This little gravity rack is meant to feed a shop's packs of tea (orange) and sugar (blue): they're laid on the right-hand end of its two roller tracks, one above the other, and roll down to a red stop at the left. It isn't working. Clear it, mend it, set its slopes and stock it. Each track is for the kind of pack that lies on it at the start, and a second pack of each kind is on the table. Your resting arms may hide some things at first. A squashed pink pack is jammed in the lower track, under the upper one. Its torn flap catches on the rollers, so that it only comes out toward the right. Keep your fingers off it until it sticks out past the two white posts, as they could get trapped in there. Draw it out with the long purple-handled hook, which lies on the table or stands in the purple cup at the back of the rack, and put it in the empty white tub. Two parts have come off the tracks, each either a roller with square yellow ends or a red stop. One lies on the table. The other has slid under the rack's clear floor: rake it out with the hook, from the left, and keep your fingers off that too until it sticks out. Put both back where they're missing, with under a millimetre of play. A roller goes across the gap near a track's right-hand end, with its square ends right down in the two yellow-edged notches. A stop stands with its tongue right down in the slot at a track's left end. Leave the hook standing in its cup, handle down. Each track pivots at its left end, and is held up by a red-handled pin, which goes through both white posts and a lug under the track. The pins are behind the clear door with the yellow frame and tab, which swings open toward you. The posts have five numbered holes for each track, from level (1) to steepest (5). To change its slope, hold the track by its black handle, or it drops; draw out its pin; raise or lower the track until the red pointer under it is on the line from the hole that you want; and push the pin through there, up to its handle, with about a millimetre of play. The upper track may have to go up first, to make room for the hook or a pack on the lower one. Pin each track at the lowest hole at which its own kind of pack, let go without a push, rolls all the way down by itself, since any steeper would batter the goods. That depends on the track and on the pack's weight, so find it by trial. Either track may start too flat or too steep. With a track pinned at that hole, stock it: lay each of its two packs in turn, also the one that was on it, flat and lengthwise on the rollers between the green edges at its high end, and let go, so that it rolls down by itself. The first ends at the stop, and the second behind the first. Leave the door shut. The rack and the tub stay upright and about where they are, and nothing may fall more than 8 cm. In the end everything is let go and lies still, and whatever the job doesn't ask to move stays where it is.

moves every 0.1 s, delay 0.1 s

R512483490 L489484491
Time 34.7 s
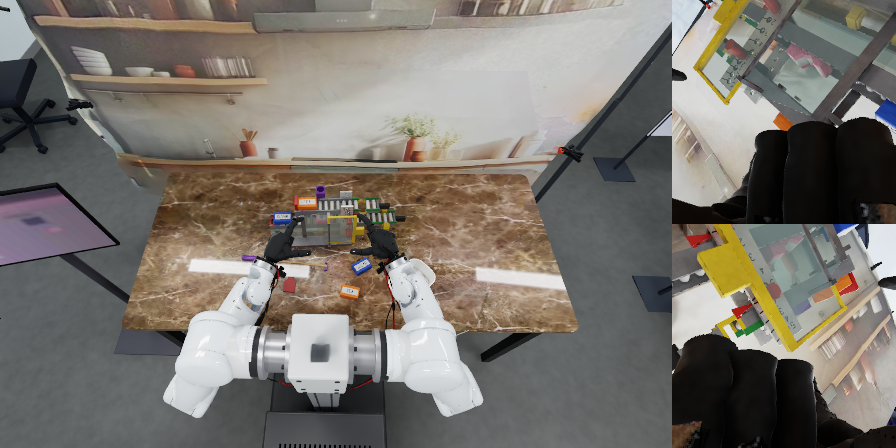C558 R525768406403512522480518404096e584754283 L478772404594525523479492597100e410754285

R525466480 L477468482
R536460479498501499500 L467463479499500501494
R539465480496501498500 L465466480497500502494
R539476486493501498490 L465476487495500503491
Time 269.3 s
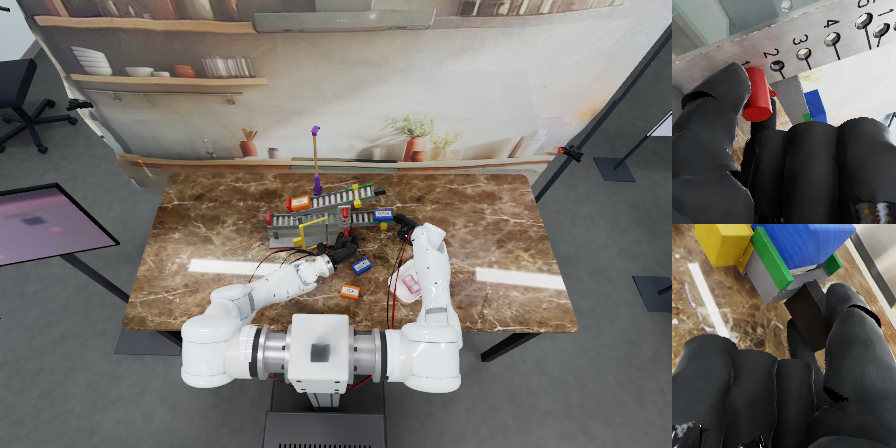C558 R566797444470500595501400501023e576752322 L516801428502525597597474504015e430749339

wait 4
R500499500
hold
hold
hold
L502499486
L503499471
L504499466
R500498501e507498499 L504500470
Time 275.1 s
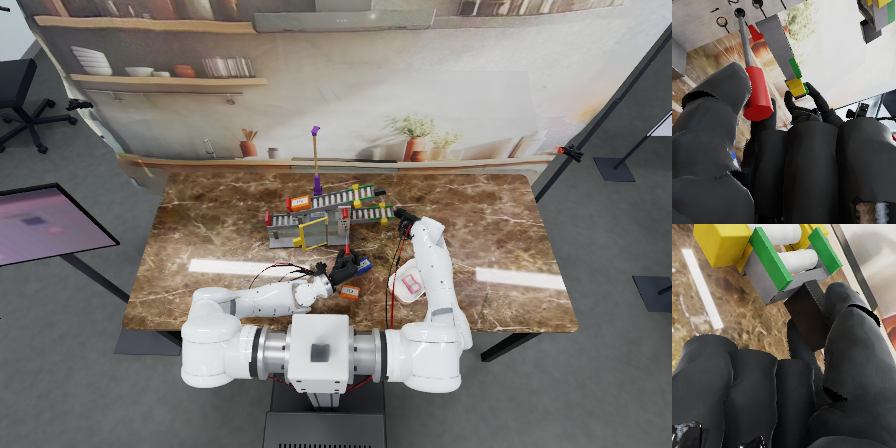C558 R566788444470502596493400500022e582750321 L517796407506520598597474500015e418746337

hold
hold
hold
hold
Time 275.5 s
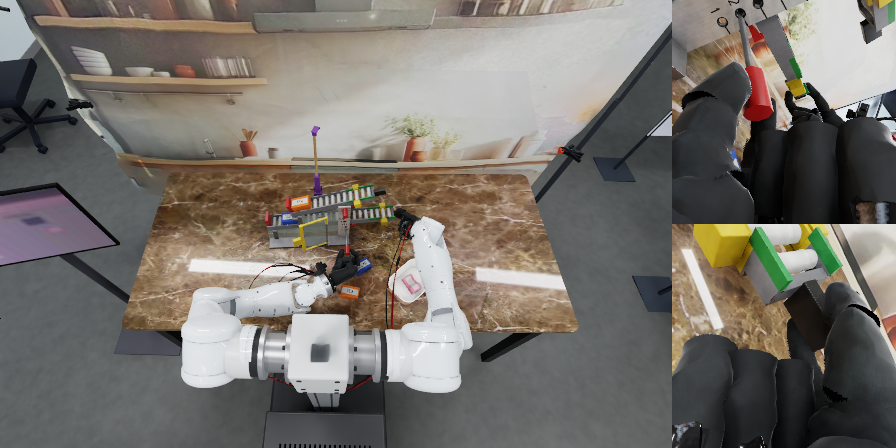C558 R566788444470502596493400500022e582750321 L517796407506520598597474500015e418746337

hold
hold
hold
hold
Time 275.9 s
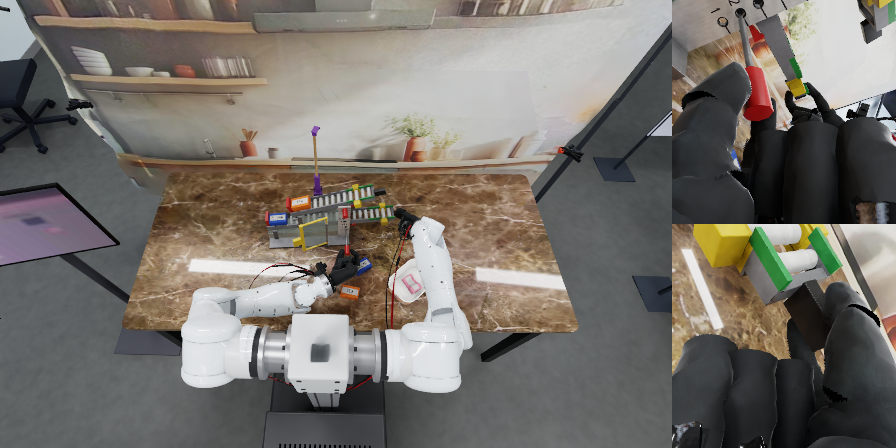C558 R566788444470502596493400500022e582750321 L517796407506520598597474500015e418746337

L501499501
L501498502501501500490
L501498506
L501497508
L501497509
L501496509
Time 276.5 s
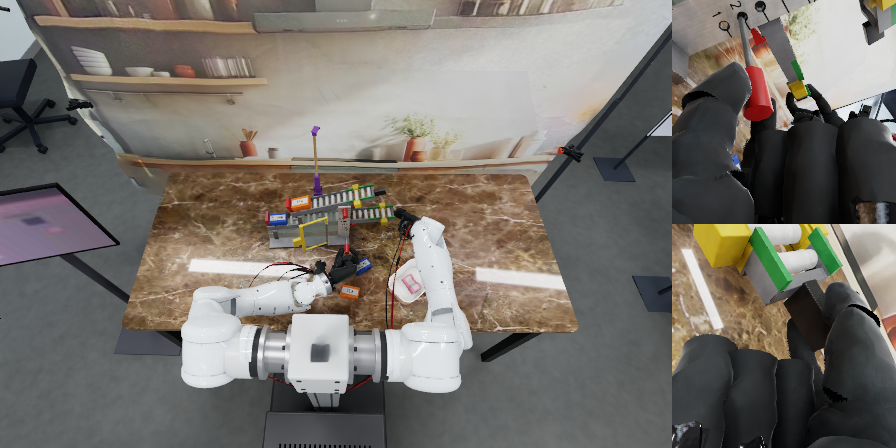C558 R566788444470502596493400500022e582750321 L516796409506520598597474499015e419746338

L501497509e503495509
L501497509e503495509
L501497506
L502497503
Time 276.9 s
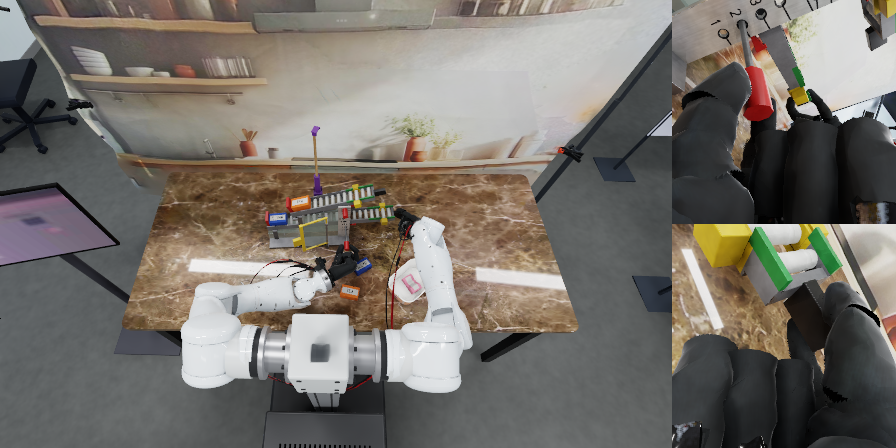C558 R566788444470502596493400500022e582750321 L516796412506520598597474499015e420745340

L502498501
L502498501
L502498501
L502498501
L502498501
L502498500
L501498500
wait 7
L500499507
L500499515501499500490
L499499522
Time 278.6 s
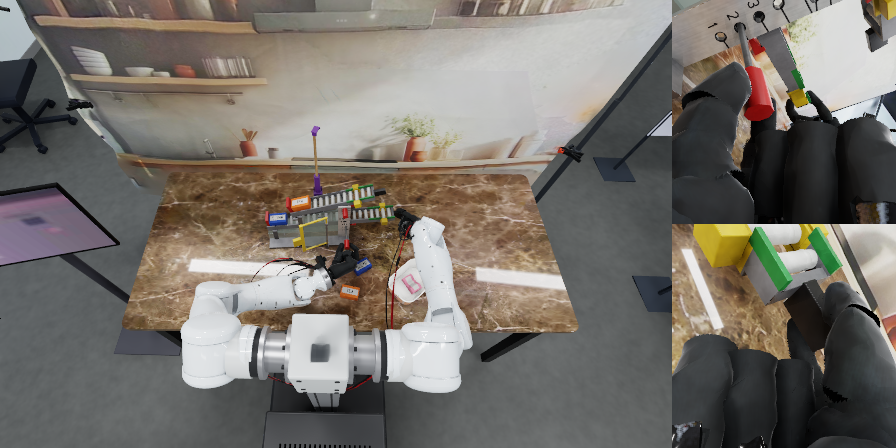C558 R566788444470502596493400500022e582750321 L516796415506519598597474499015e421745341

L498500523
L498499516
L498498514
L498498515
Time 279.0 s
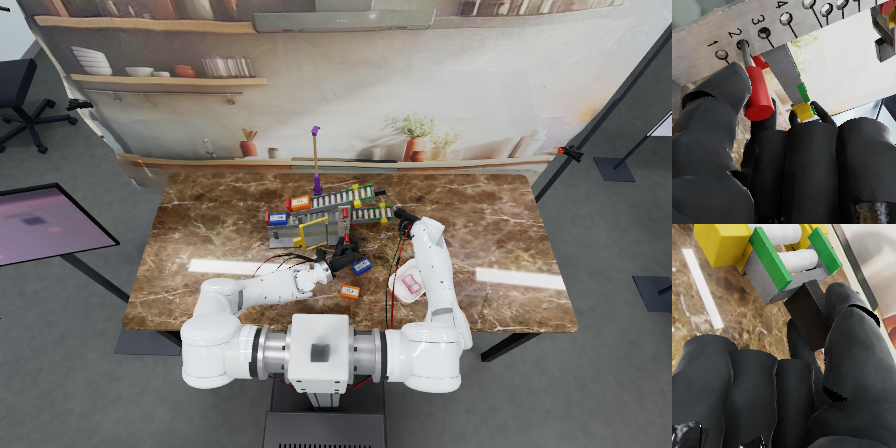C558 R566788444470502596493400500022e582750321 L517796421506519598597474499015e424744343

L497498515
L498498512
L498498511
L498498511
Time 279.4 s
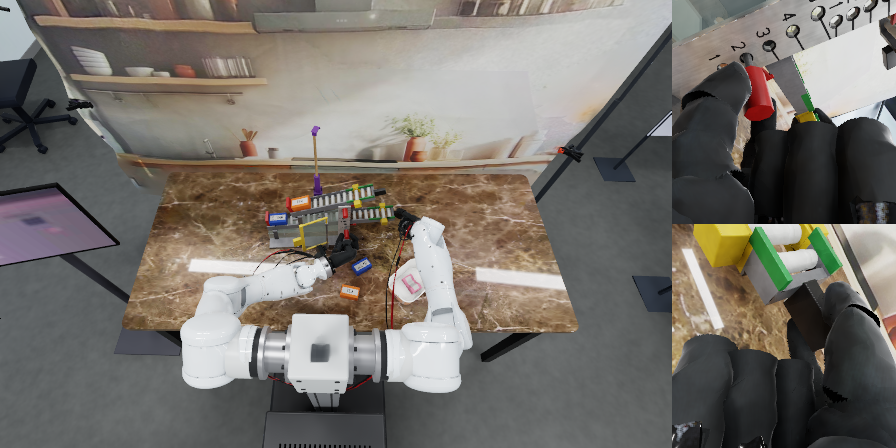C558 R566788444470502596493400500022e582750321 L516796425506519598597475499015e426744344

L498498511
L498498510
L498498509
L499498506
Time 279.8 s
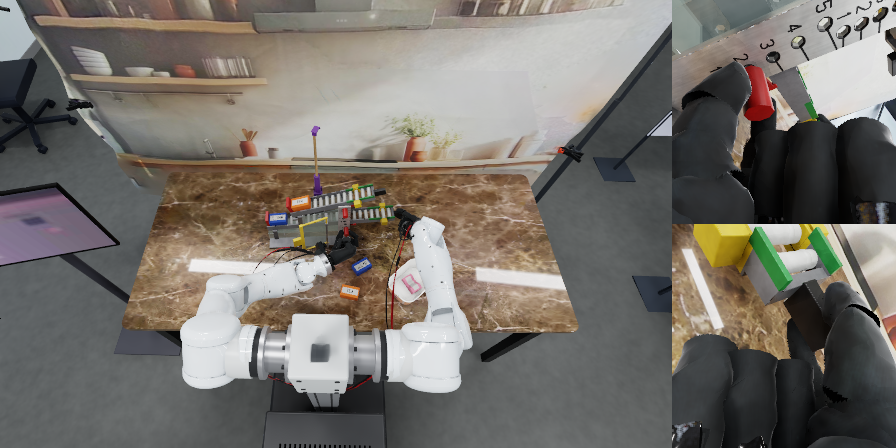C558 R566788444470502596493400500022e582750321 L516796427506519598597475499015e428744344

L499498504
L499498503
L499498502
L499498502
L499498502
L499498502
L499498502
L499498502
L499498502
L499498502
L499498502
L499498502
L499498502
L499498501
L499499501
hold
L500499501
L500498501
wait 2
L499499503
L499499505
L499499505
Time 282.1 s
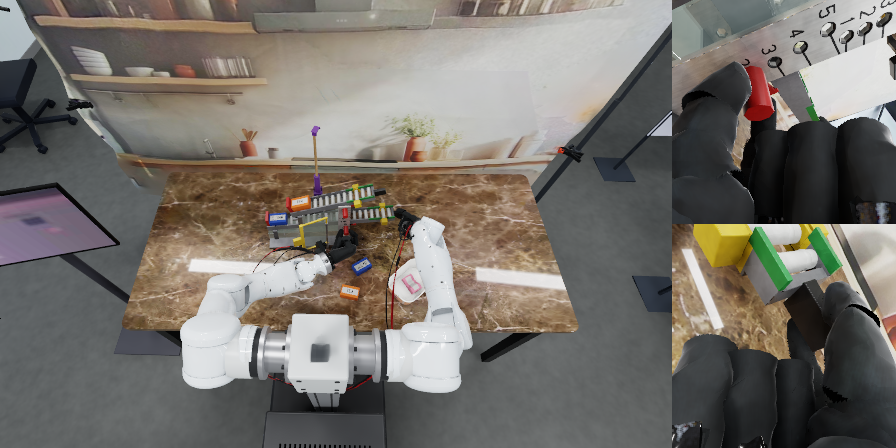C558 R566788444471502596493400500022e582750321 L516796428506519598597474499015e428744345

L499499503
L499498503
L499499503
L499499503
L499498503
L499498503
L499499503
L499499503
L499498503
L499498503
L499499503
L499499503
R499501500500500500530 L499498503500500501525
R499501500500500500530 L499498503500500501525
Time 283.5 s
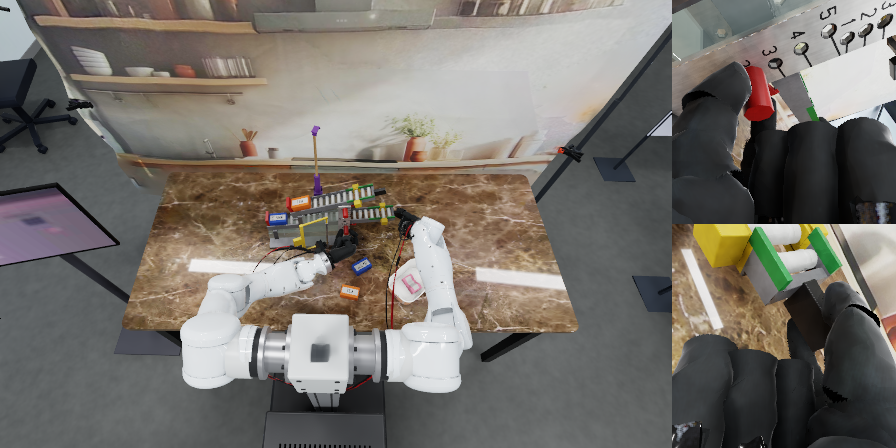C558 R566788444471502596493400500023e582750321 L516796429506519598597474499016e428743345

R499501499500499500520 L499499503500500500516
R498501499 L499508497
R497502499 L498509497
R496503498 L498509496
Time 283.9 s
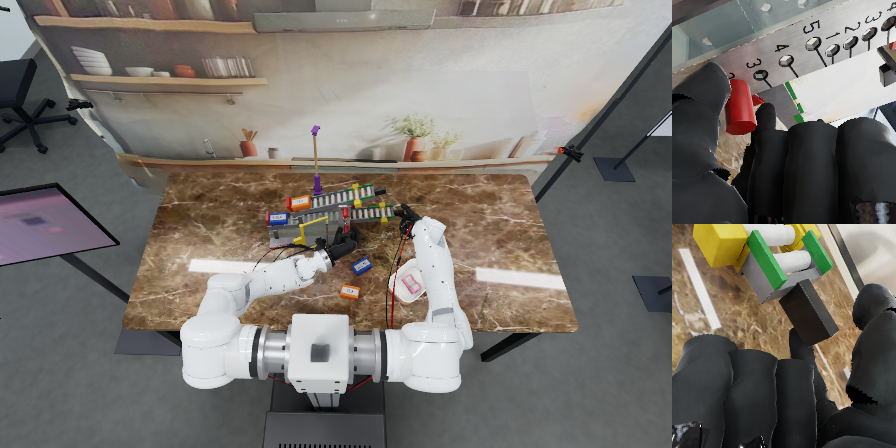C558 R567787445471501596493400499045e582750320 L516793430506518598596472499033e428743345

R496503498 L499509496
R498503490 L498508489
R501503484 L498507482
R501504483 L500508478498501503500
R500503486 L503510478498502503500
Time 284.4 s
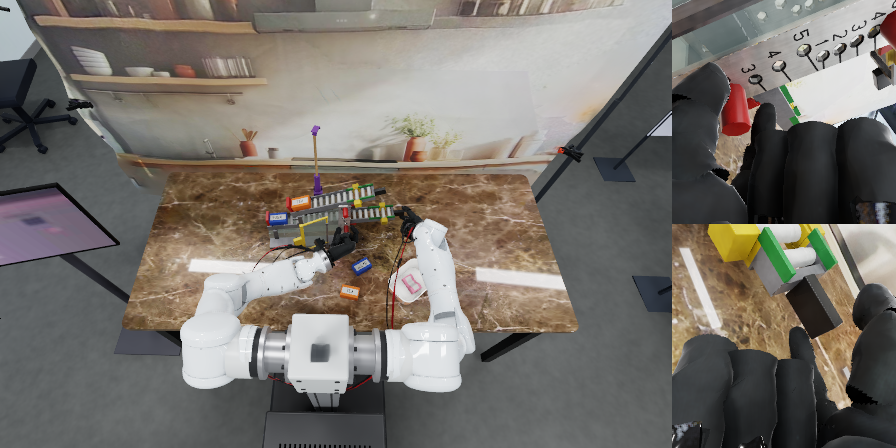C558 R568787441471501596493400499045e584750317 L515792428504517598596473501033e425743345

R499503488e512497491 L502510481498502502500
R499503490e513496493 L501511483498502502500
R498505490 L501511483498502502500
R496505490 L502511483498502502500
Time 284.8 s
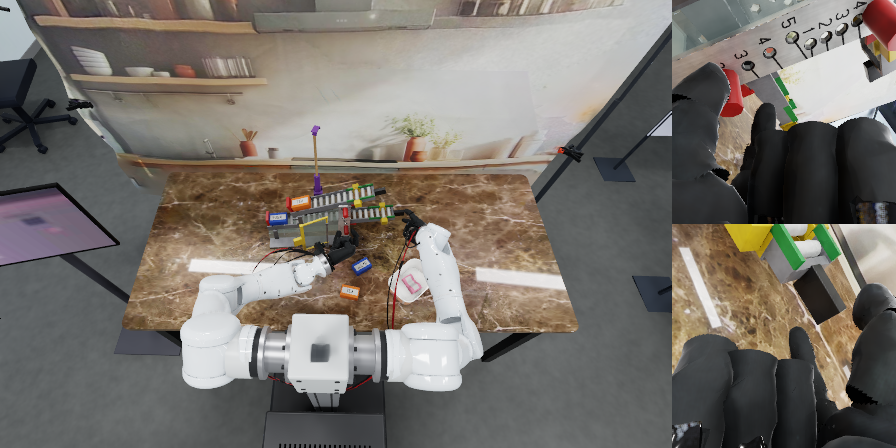C558 R570787437471501596493400499045e587750314 L515791424505517598596472500033e423743344

R498504490 L502511483498502502500
R498503492 L502511485498501503500
R497503495e507496498 L501512488498501503500
R496503497e506496500 L502512490498502502500
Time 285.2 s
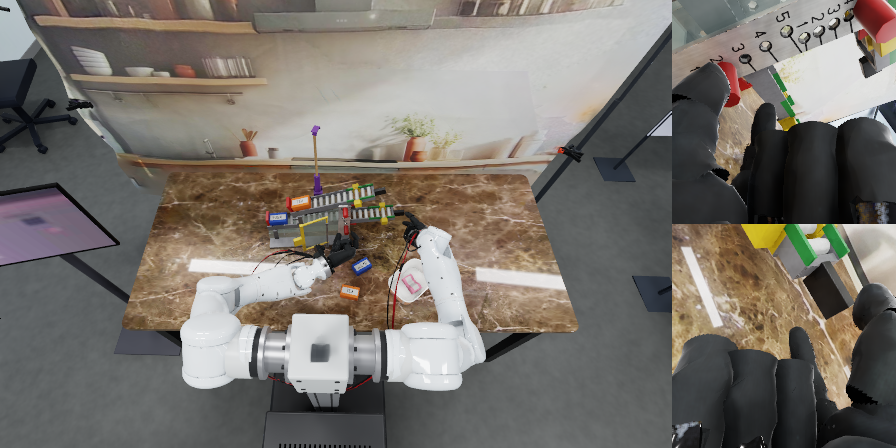C558 R570787435471501596494400499045e588750312 L515790422504517598596473501033e421743343

R496503498 L501512491498502502500
R495503498 L501513491498502502500
R495503498 L501513491498502502500
R495503498 L501513491498502503500
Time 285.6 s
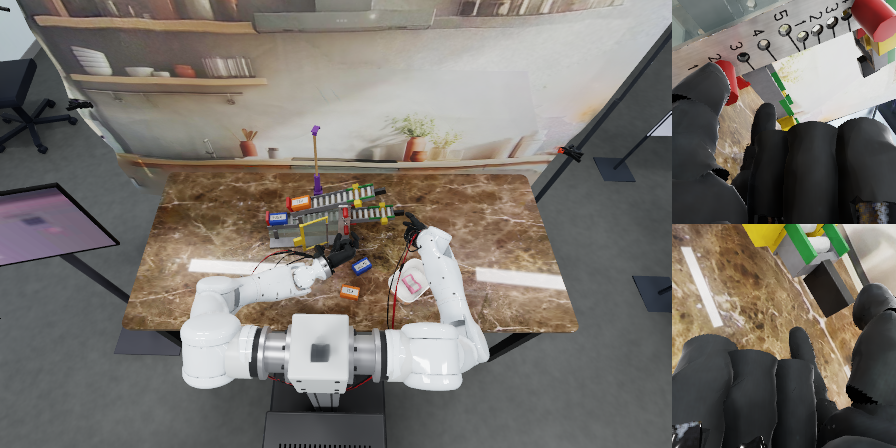C558 R570787435471501596493400499045e590749312 L515790422505517598596472500033e421743343

R495503498 L502512491498502503500
R496503498 L501512491498501502500
R496503498 L502511491498501502500
R497502499 L502512491498502502500
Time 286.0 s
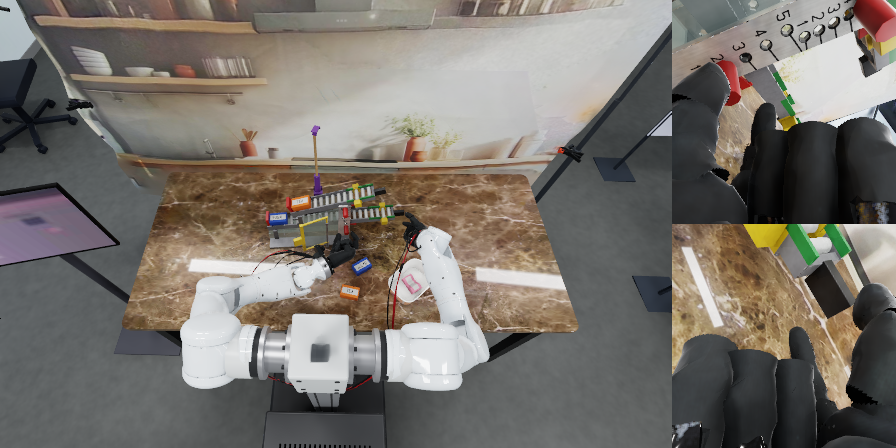C558 R570787435471501596493400499045e590749312 L515791422504517598596473501033e421743343

R497502499 L502511491498502502500
R497502498 L502512492498502502500
R497502498 L501512492498502502500
R497502498 L501511492498501503500
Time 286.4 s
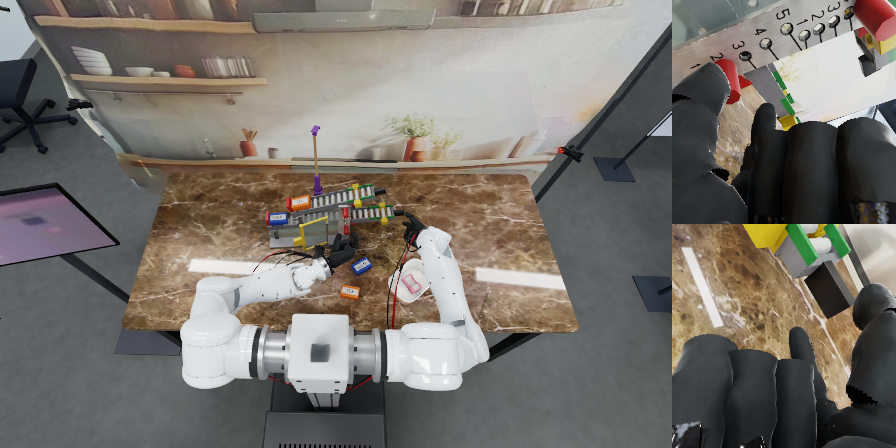C558 R570787435471501596493400499045e590749312 L515791422505518598596472500033e421743343

R497503498 L502511492498501503500
R497503498 L502511492
R498502499 L502511492
R498502499 L502511492
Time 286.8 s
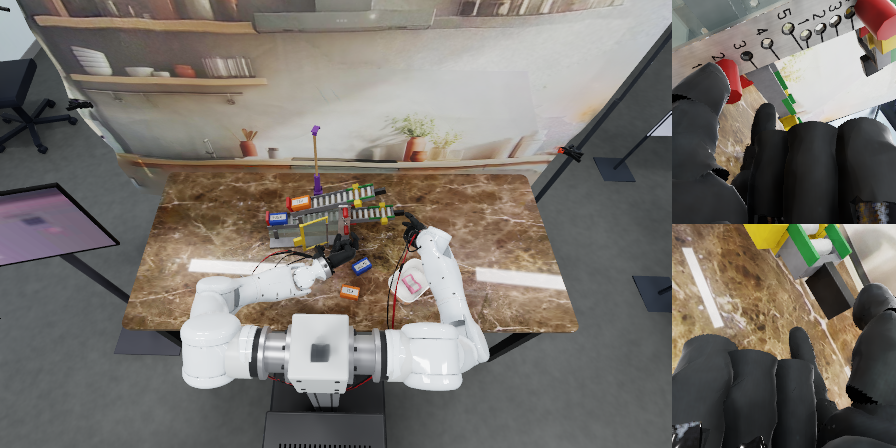C558 R570787435470501596493400499045e590749312 L515791422504518598596473501033e421743343

R498502499 L502511492
R498502499 L502511492
R498502499 L501508493
R498501499 L501505496
L501502498
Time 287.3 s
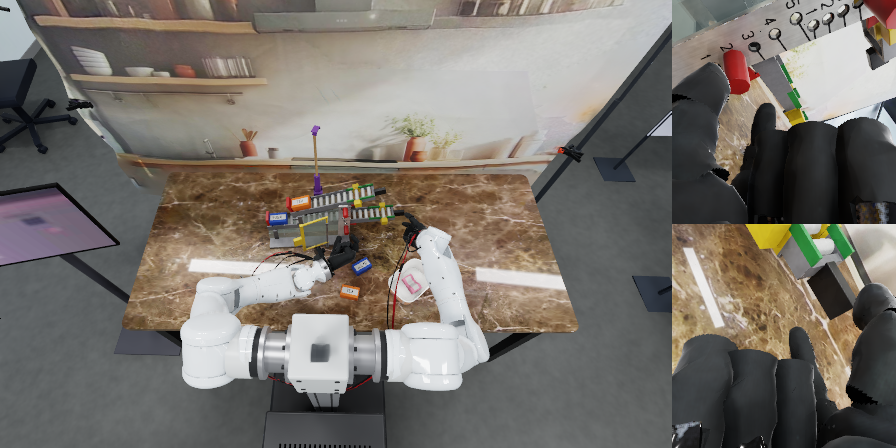C558 R570788435470502595493400500045e590749312 L515793420505519598597474500033e421743343

L500502498
L500502498
L500502498
L500502498
L500502498
L500502498
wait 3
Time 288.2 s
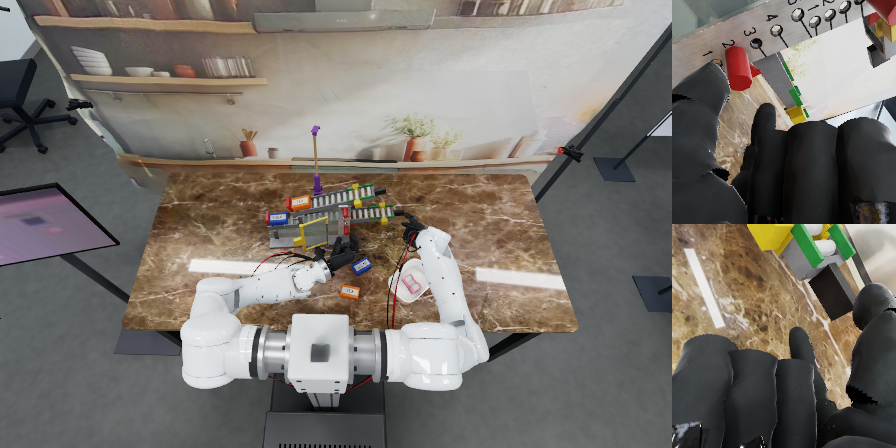C558 R569788435470502595493400500045e592747309 L515794420505519598597475500033e419742342

hold
R504483484503494495500 L498482492493497499500
R508465467506488490500 L496465484486493497500
R513455463508486488500 L495450483485491494500
R512454464508485489500 L493450483485491495500
R514455468509485490500e547451472 L488452484487490494506
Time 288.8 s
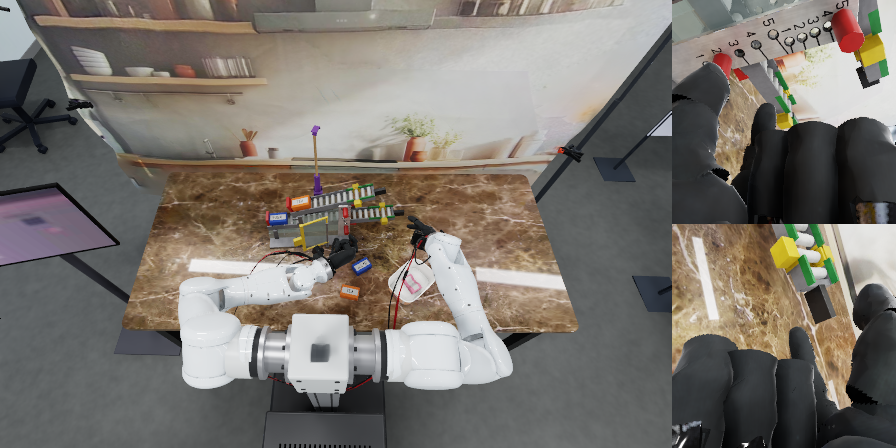C558 R572772421452499588480403488045e604738299 L511780413494542590595475518033e409739340

R515456471509485490500e545442475 L484454485488489493506
R516461474509484490500 L478460486488488493505
R516463477509484490500 L474463488489488492500
R518470480509485490500 L470467490490487491500
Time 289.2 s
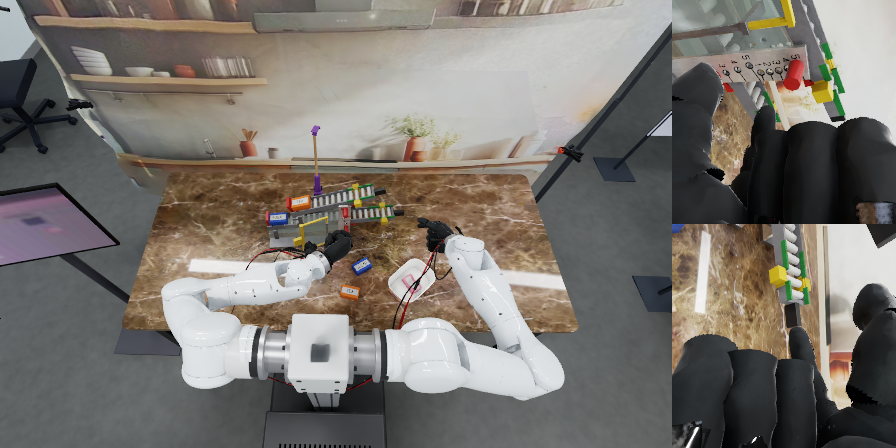C558 R577755409433496574473409470045e617719289 L502764408483559579587472540039e401735337

R517473483510486490500 L467470492490486491500
R516481486508488491500 L467476495492487491506e485498483
R515484489508489491500 L467480498494488491506e485497482
R512489493506492493500 L474489498495491493500
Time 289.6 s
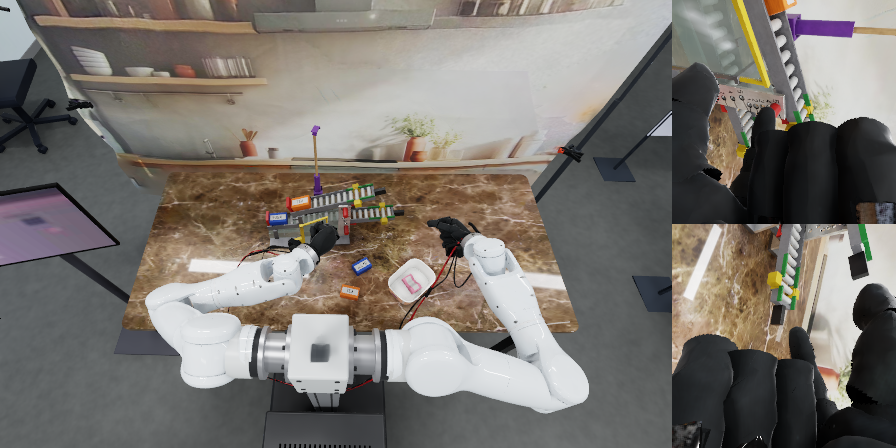C558 R582746403419498558468418453045e620710282 L488755405477572566574469559044e394733332

R512492493506492494500 L473490500496491493500
R512493492507490492500 L468491501495489491500
R512495494505493493500 L472491502496491493500
R511496495505492492500 L472494503496491493505
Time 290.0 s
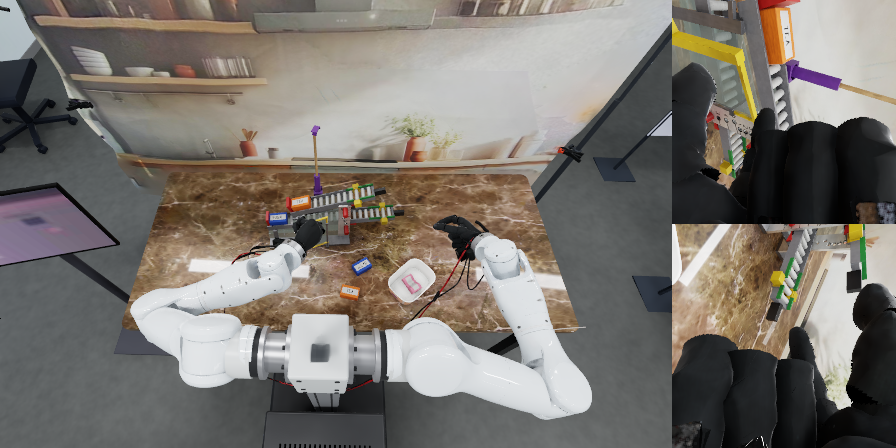C558 R586744400412503548467425443045e620710279 L477752406477579557563467570044e389730327

R512498493507490490500 L467496505496489490505
R510499495506493493500 L471497505497491492500
R510501495505493493500 L471499506496491492500
R511504493506490490500 L468501508495490490500
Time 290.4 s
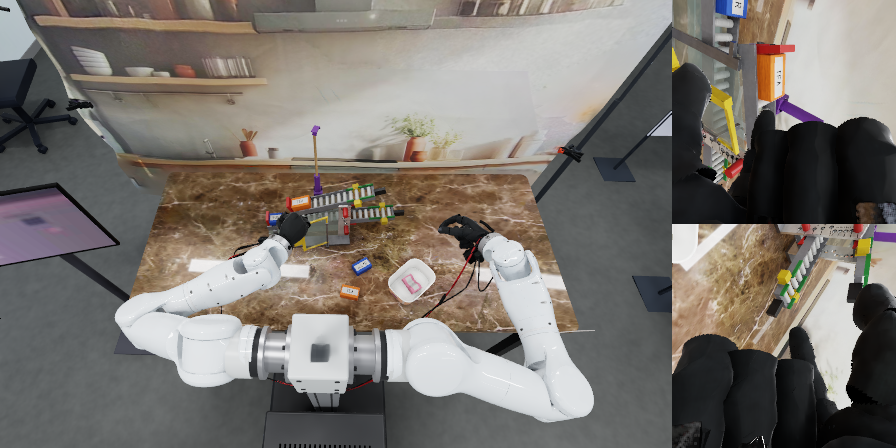C558 R589744397408509538466433434045e620709278 L467751408480584550550465579048e384726323

R509503495505493491500 L472501508497491493500
R508504495504494492500 L472505510497491493506
R508504494505492491500 L469508513495490489506
R508504496503494493500 L472506512496491492500
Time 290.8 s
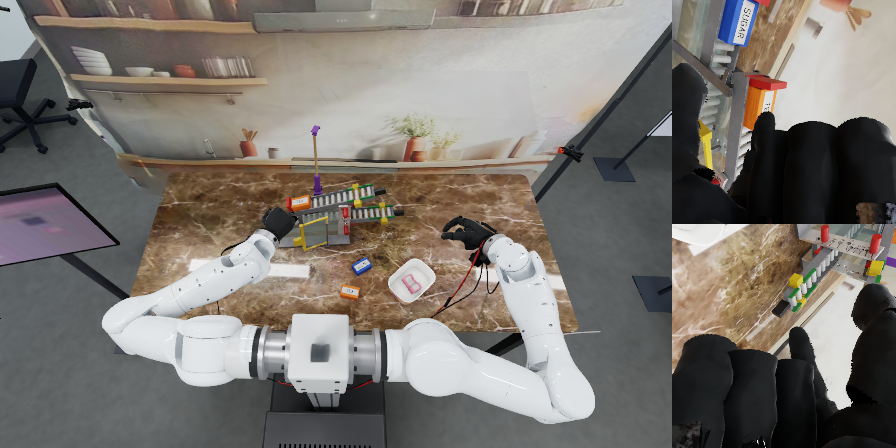C558 R592746394406521526466444424045e620708277 L455753412487591540533466588053e380722319

R507504496503495494500 L475509514496492493500
R506505496503494493500 L475514517494491490500
R505504497502496495500 L477511516495491492500e502506498
R504503498502497495500 L483513518494492493500e507512503
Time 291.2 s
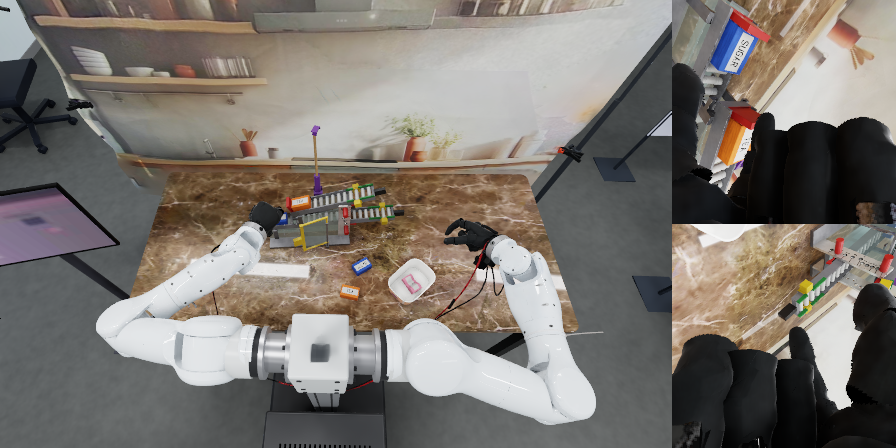C558 R594747392406527521468448421045e620708277 L447757417493594533520469593053e379721317

R504503498502496495500 L486520522492492490500
R503502498502497497500 L487516520494493492500
R503501499501498497500 L494516522493493494500
R503501499501498497500 L501520525491493494500
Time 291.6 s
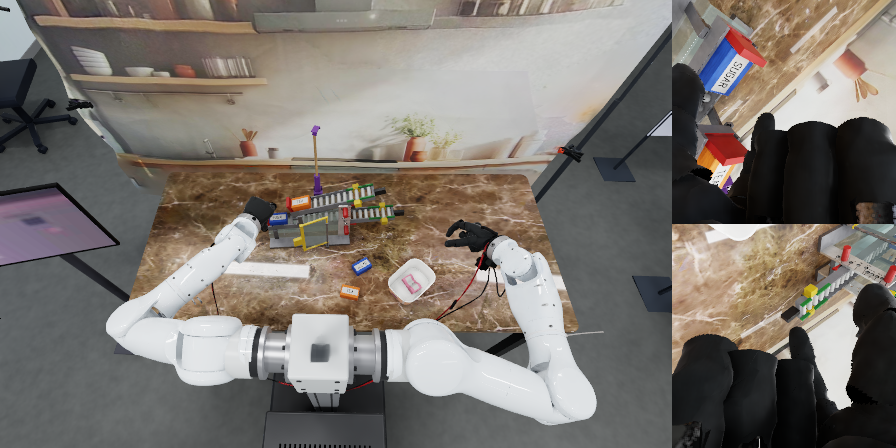C558 R595749391407532517468452418045e620708277 L442765425501598521507479598053e384727321

R503501499 L503521525491494494500
R502500500 L505516521492495496500
L507512517494496498500
L509509514495498498500
